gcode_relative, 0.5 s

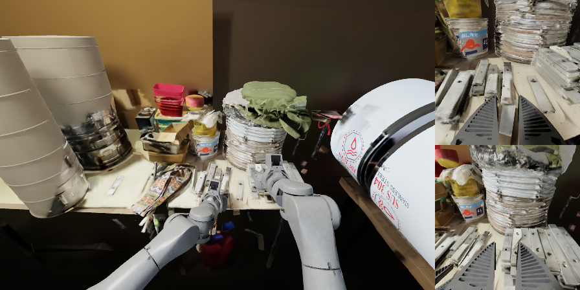R 626 -151 176, 87 3 -49, 3 -100 0, 42. L 641 8 38, 84 -20 -50, -23 -97 0, 43. Base. Camera 52 27 670, 84 0 -54, 1 -100 1

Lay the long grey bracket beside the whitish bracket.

T1 G91 G1 X0.0 Y0.0 Z0.0 A0.0 B0.0 C0.0 S44.2
T2 G91 G1 X13.0 Y1.0 Z-9.7 A0.0 B-0.2 C0.2 S43.9
